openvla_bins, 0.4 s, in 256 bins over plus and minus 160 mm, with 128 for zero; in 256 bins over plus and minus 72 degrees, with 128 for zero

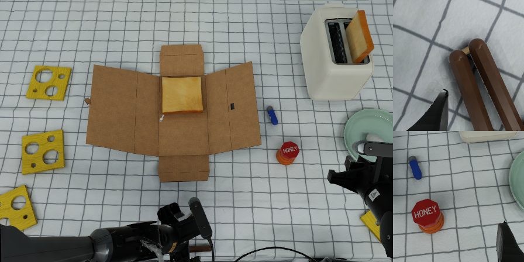R 327 65 695, 7 -37 93, 99 9 -4, 16. L -22 251 795, 31 26 91, 38 85 -37, 98. Camera 857, 0 -39 -92

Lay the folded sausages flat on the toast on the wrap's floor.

128 128 128 128 128 128 41 128 130 132 128 128 128 251
